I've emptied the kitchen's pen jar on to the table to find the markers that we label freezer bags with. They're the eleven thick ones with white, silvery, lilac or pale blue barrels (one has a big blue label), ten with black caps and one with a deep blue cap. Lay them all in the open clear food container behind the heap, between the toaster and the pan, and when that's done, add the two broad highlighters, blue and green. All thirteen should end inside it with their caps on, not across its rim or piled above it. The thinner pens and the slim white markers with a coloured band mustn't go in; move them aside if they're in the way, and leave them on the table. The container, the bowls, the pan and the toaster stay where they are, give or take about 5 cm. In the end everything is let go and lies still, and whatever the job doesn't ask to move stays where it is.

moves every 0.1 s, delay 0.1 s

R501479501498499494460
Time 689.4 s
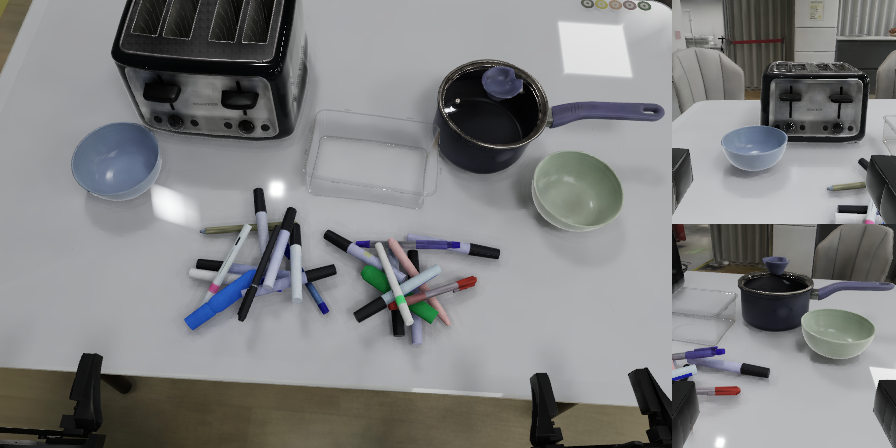C564 R567636269497517599600497503087 L426625274507496600600505494088

R501458503496499488460
R501449508493498483460
R501451512490496480476
R500464517487495479489
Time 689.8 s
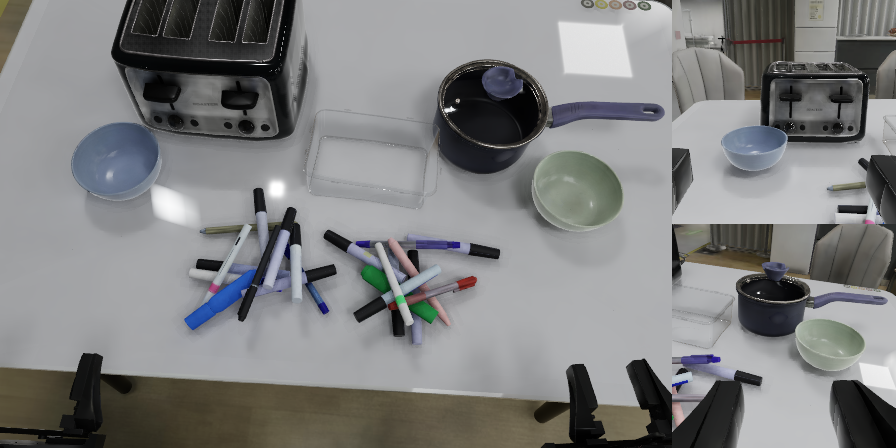C564 R567625270498523597599487505037 L426625274507496600600505494088

R500471520486495480500
R499478524485494480500
R499481526485493481500
R497485528485491481500
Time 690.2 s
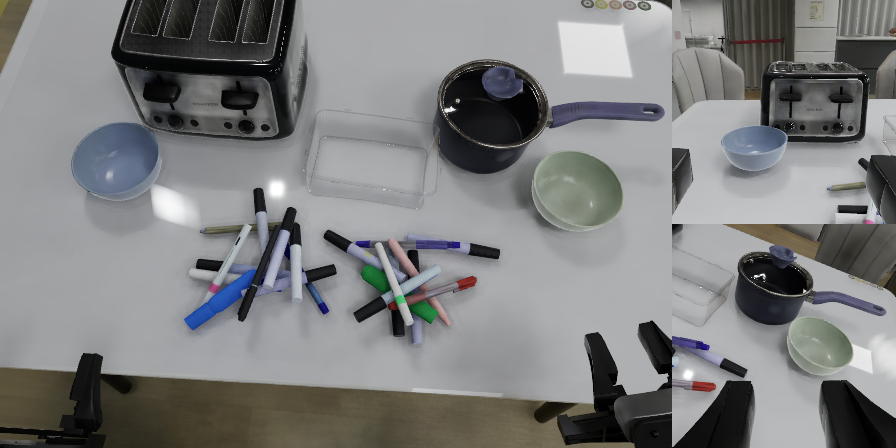C564 R567616276499541591594469516031 L426625274507496600600505494088

R495488529485490483500
R494492530485489485500
R495494530485489486500
R495498531484488487500
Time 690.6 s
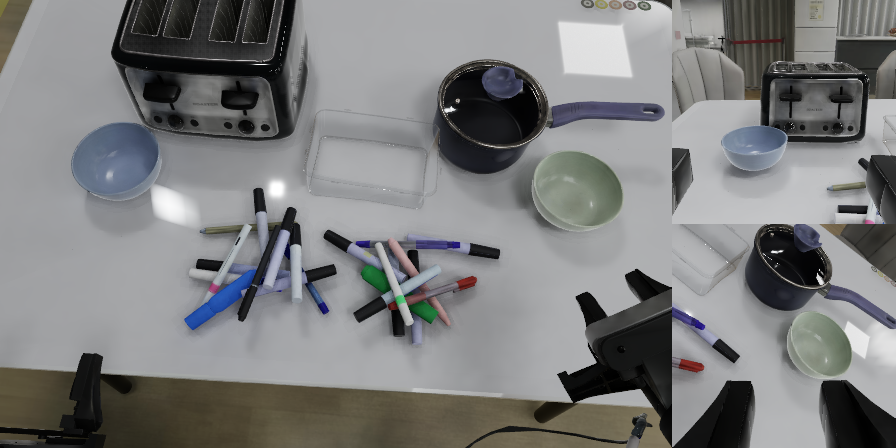C564 R565614287497558581583457534031 L426625274507496600600505494088

R494501530484488488500
R493505530484487489500
R493510529484486490500
R492511526485485491500
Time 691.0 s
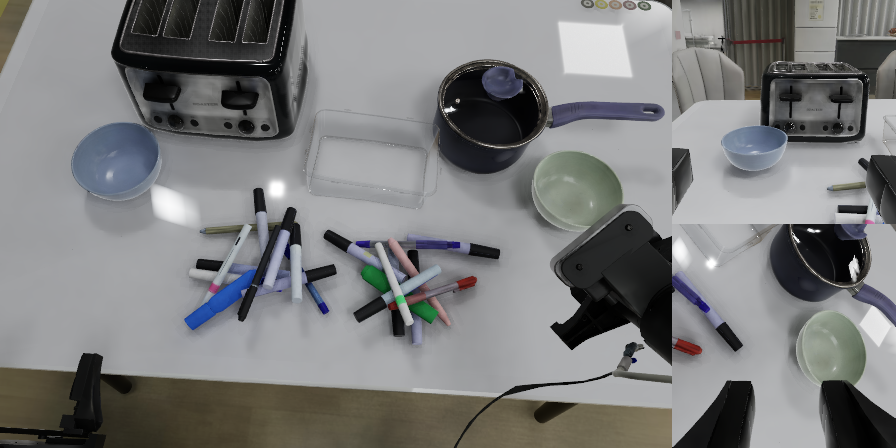C564 R563617299495574567571456555031 L426625274507496600600505494088

R493513525484485491500
R493516522484484492500
R493518520484484494500
R492521517484483495500
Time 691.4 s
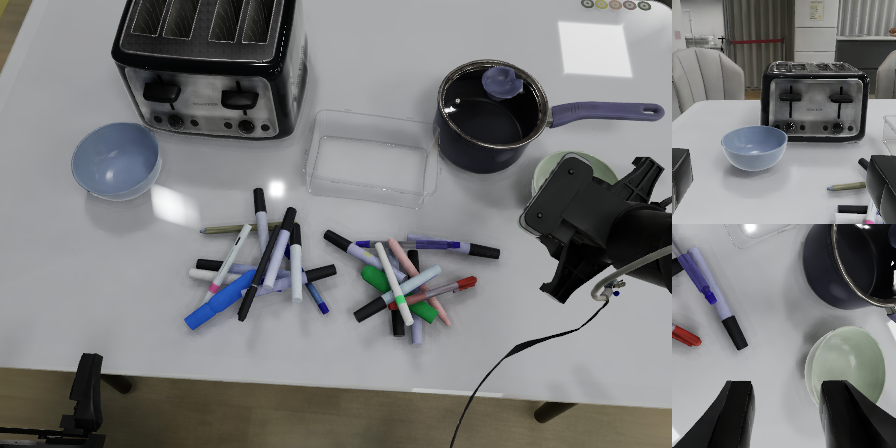C564 R561625310492586550555462574031 L426625274507496600600505494088

R493522514484483496500
R493524510484483497500
R493525507484484498500
R495515501488488499500
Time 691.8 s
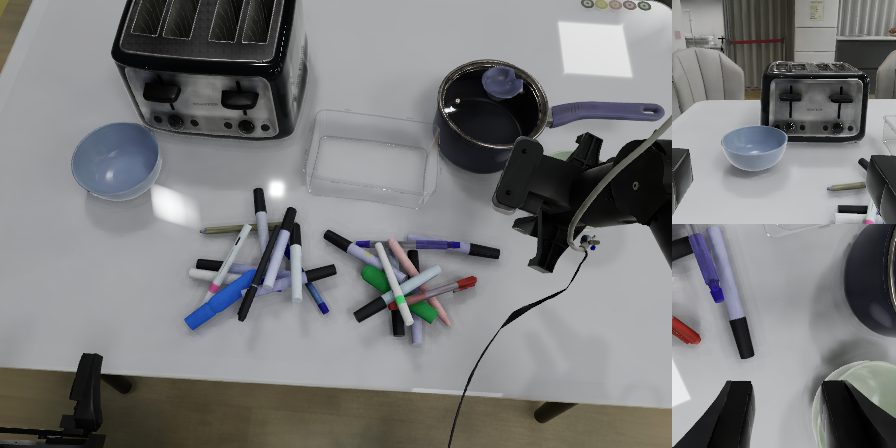C564 R559638319489594532538474589031 L426625274507496600600505494088

R495511497491490500500
R495507494493491501500
R495505493493492501500
R496501492494493501500
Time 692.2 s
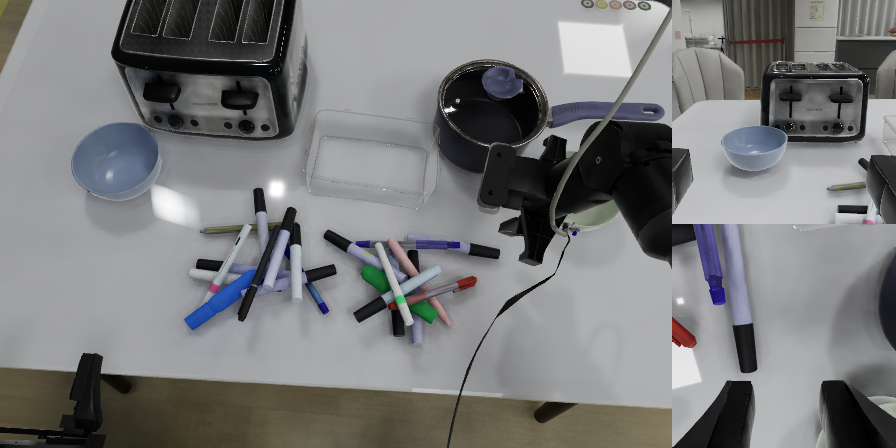C564 R558648322487597521528483594031 L426625274507496600600505494088

R496497492495494502500
R497491490496496502500
R497489489497497502500
R497488489497498502500
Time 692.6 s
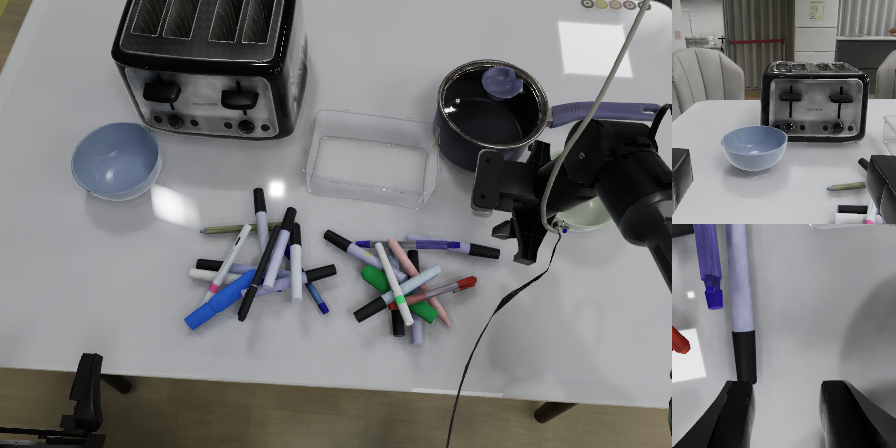C564 R557654324486598517523487596031 L426625274507496600600505494088

R497488489497498502500
R497489489497498502500
R497488490497498502500
R497487490498499501500
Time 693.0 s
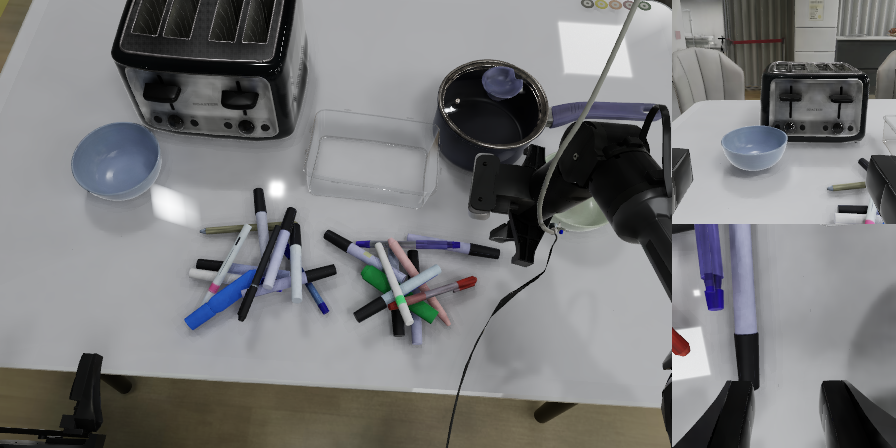C564 R557657323486598514522489597031 L426625274507496600600505494088

R497484490
R497481490
R497480489
R497480489
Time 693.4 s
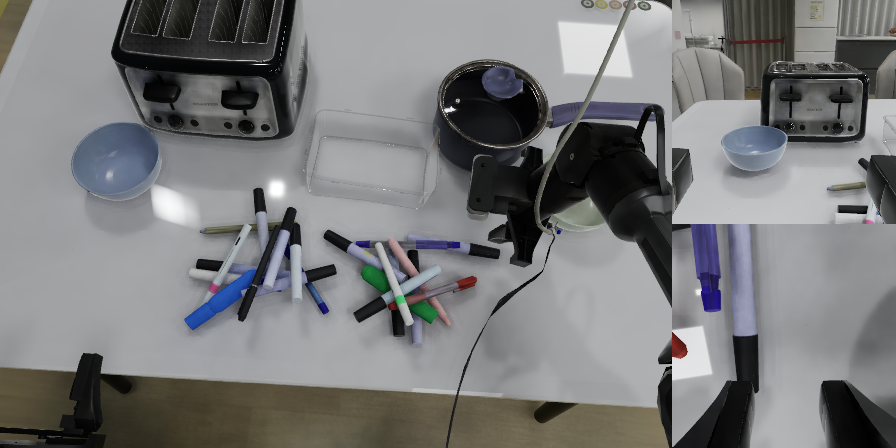C564 R557658324486598513522490597031 L426625274507496600600505494088

R497480489
R497480489
R498482489
R498486491
R498492494
R499497497
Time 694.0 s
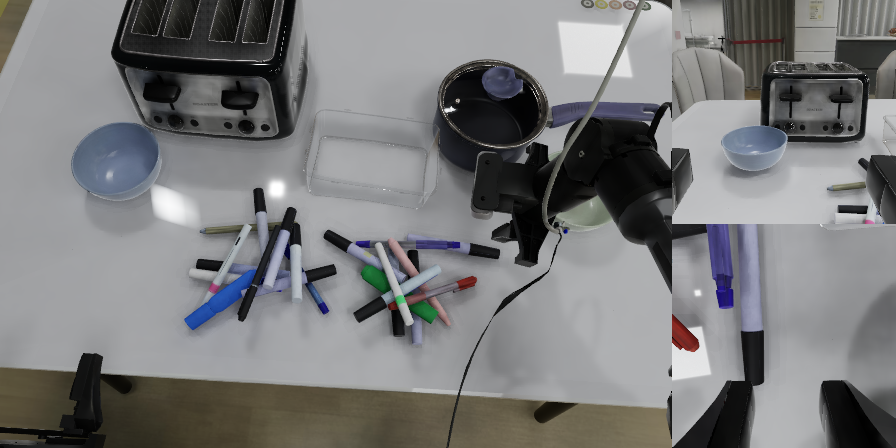C564 R556653322485598514521489597031 L426625274507496600600505494088

hold
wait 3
R493513496496500500500
R486526493492499500500
R485529492492500499500
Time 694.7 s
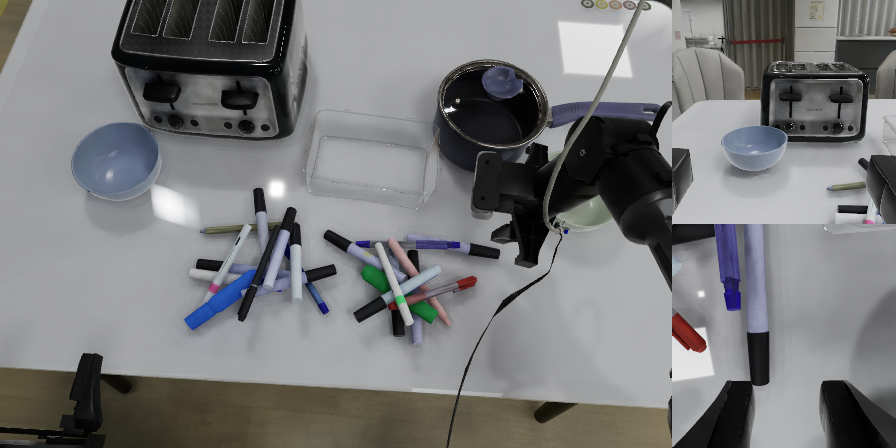C564 R555654321485598512521491597031 L426625274507496600600505494088

R487538493491500499500
R491544495492500499500
R494540496494500499500
R496535498496500499500
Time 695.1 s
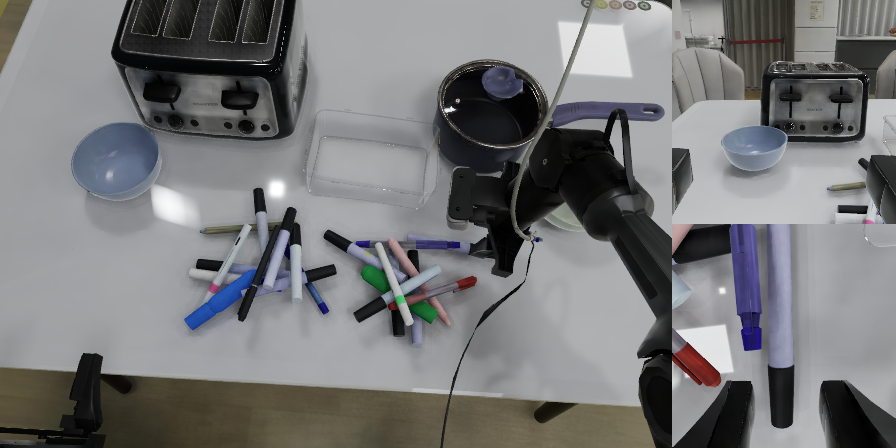C564 R551664320485599504521500598031 L426625274507496600600505494088

R497531499
R498525499
R499521498
R499515497
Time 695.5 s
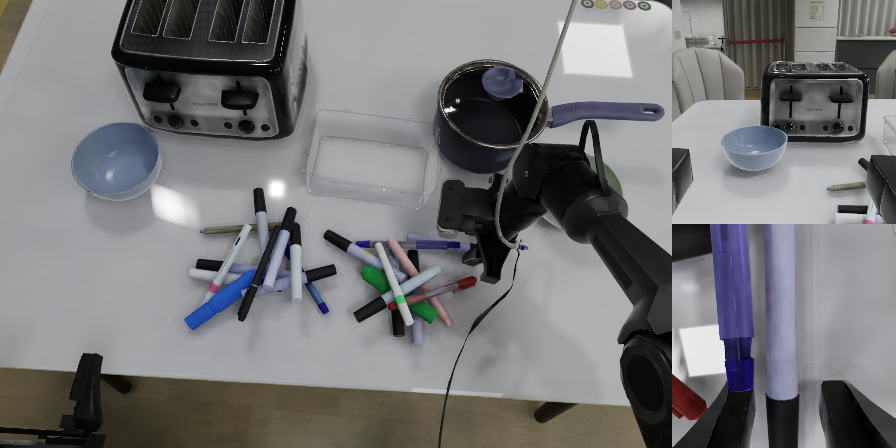C564 R550671320485599502521501598031 L426625274507496600600505494088

R500512497
R500510497499500500470
R500509497499500500470
R501509496498500499484
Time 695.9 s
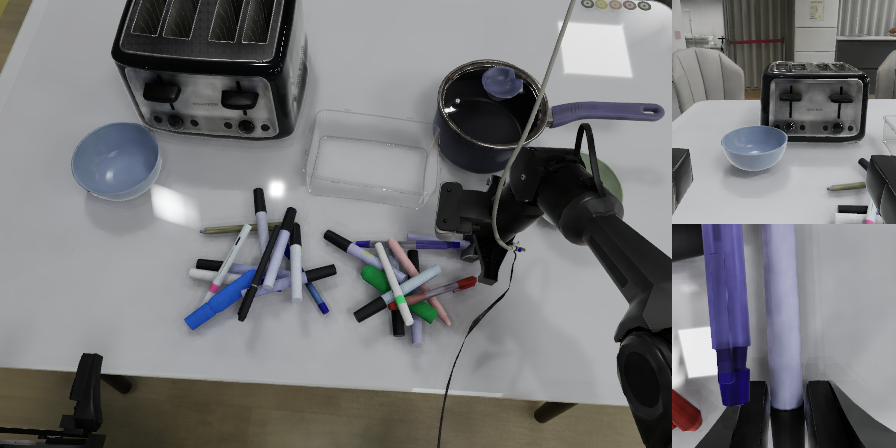C564 R549672320485599503521501598015 L426625274507496600600505494088

R501508496498500499488
R501508496498500499488
R501507496499500499488
R502492496
R504478496
R504460495503500500490
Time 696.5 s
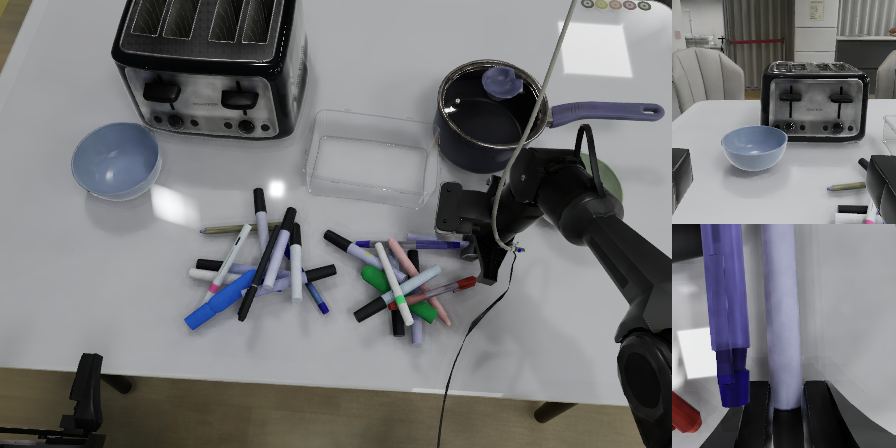C564 R549672320485599503521501598013 L426625274507496600600505494088

R504443498507499501490
R503433501510499501490
R503432501510500501490
R504453500507500500490
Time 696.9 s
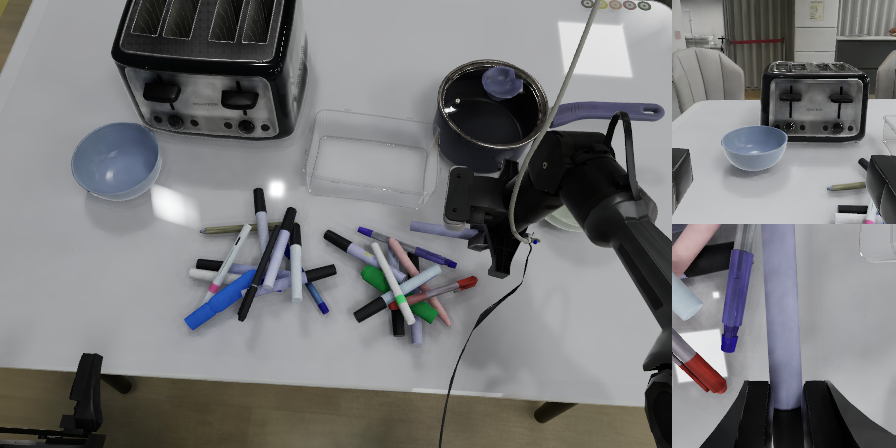C564 R549657319484598509520495598013 L426625274507496600600505494088

R504473500504500500490
R504488501
R505492502
R505492502
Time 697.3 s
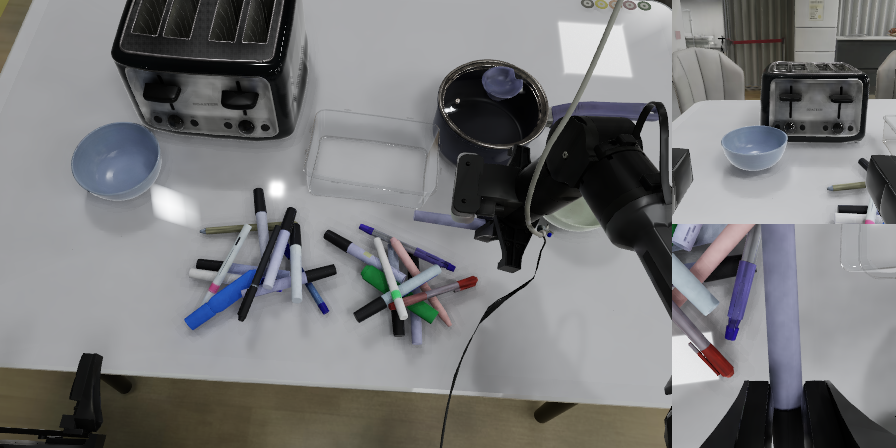C564 R549650319483598511520492598013 L426625274507496600600505494088

R504492502
R504492503
R503494502
R502497501
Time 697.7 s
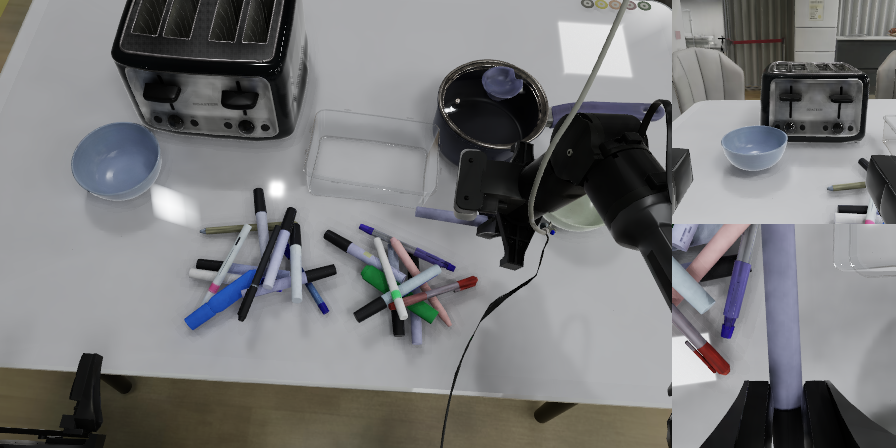C564 R549648319483598513520491597013 L426625274507496600600505494088

hold
hold
hold
R491499512502500500490
R482497524503500500490
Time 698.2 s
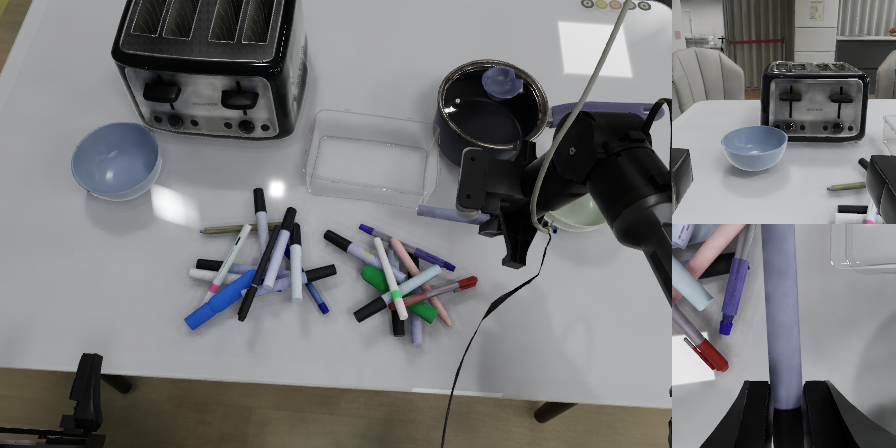C564 R550647320483598514520490597013 L426625274507496600600505494088

R474498532503500499490
R478503522
R477504522502500499490
R475502526504499500490
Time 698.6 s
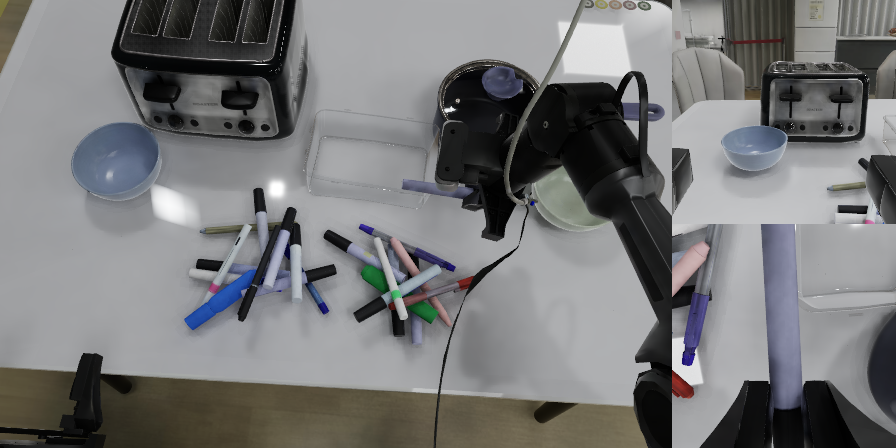C564 R544646329484597517521486597013 L426625274507496600600505494088

R472499533506500500490
R477500523505499500490
R477499523506499500490
R475497528508499501490
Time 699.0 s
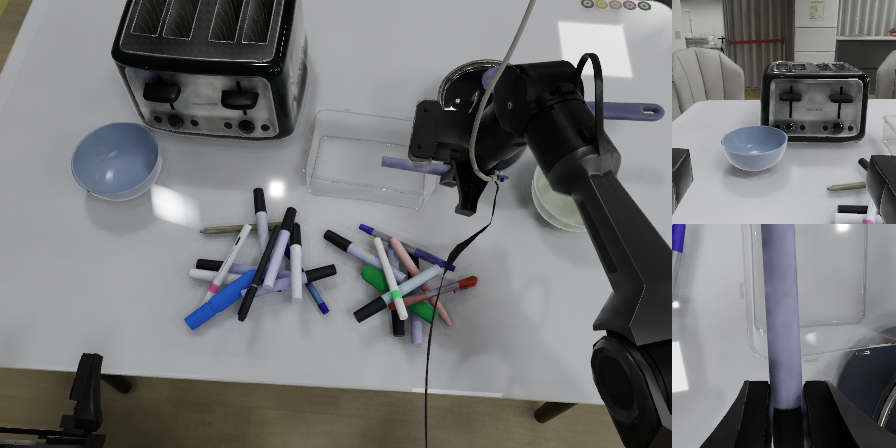C564 R538646338485596522521481596013 L426625274507496600600505494088

R471494535510500501490
R476495525508500501490
R478504523507500500490
R477511525506499500490
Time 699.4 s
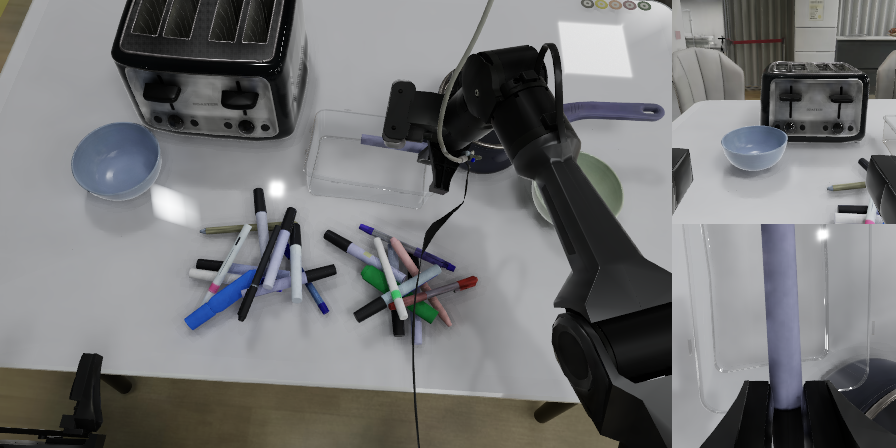C564 R531646347484595529520475595013 L426625274507496600600505494088

R476514529507499500490
R482509521506499500490
R488509512504500500490
R492508508502500500490
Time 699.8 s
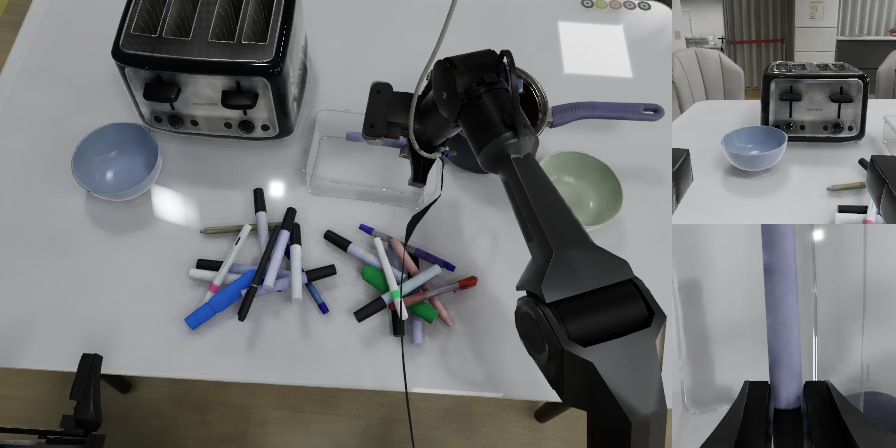C564 R527654354486594530520473594013 L426625274507496600600505494088

R493508508
R494507507502500500490
R494504506
R494501507503499500490
